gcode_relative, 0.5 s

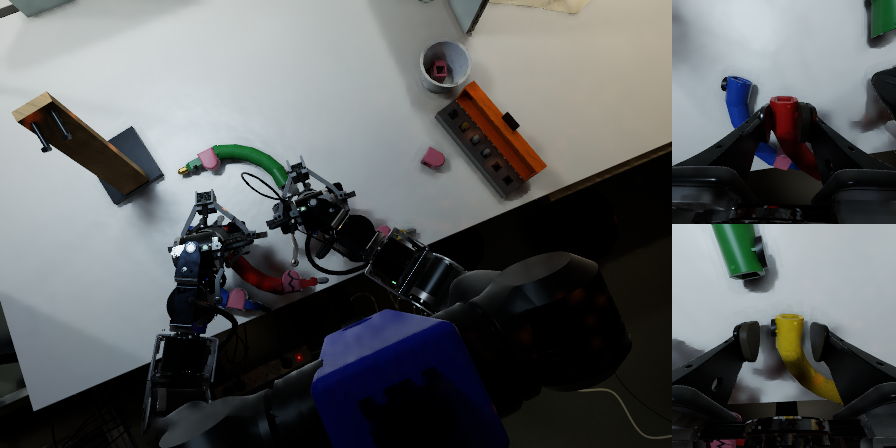R 278 -17 22, 27 -2 -96, -7 -100 0, 61. L 281 153 58, 25 -6 -97, -25 -97 0, 30. Camera 93 12 919, 14 -6 -99, -41 -91 0

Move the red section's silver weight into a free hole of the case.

T1 G91 G1 X-7.5 Y-7.2 Z39.5 A2.4 B-2.5 C0.9 S61.3
T2 G91 G1 X10.1 Y1.0 Z6.4 A-2.3 B-1.0 C-0.5 S0.0
